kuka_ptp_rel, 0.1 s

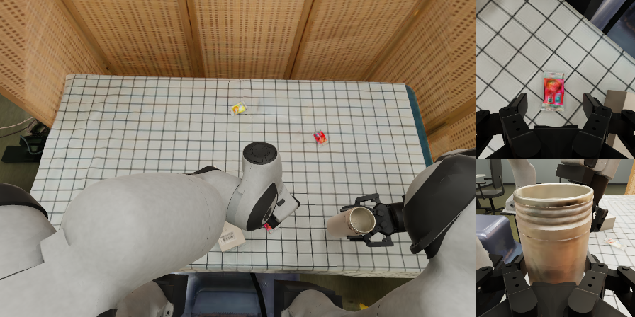R joints 6 22 -52 -141 41 77 138, 251 -316 148, -14 94 -30, 99 15 0, 63. L joints -27 10 -21 -145 -27 148 69, 270 -107 69, -24 -16 -96, -67 74 4, 67. Camera 149 -17 863, 36 1 -93, 5 -100 1

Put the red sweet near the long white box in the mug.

R: GRIP(22.9)
L: PTP_REL {A1 0.16, A2 0.92, A3 -0.18, A4 0.04, A5 -0.32, A6 0.92, A7 0.70}
L: GRIP(68.0)
